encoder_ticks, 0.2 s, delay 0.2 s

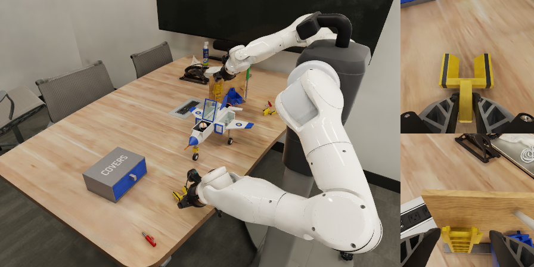R joints 13 -27 -33 -103 132 -5 -64, 520 -389 180, 58 -42 -69, -59 -81 0, 57. L joints 144 -42 -109 -123 -38 29 -10, 293 294 32, 60 -28 -75, -39 -92 3, 12. Camera -65 823 744, 42 -71 -56, -86 -51 0
2197,1743,1671,877,3548,1986,1325,57,3684,1575,811,650,1616,2381,1938,12

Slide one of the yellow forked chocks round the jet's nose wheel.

2201,1846,1648,720,3469,1872,1284,33,3619,1590,771,614,1478,2536,1918,0
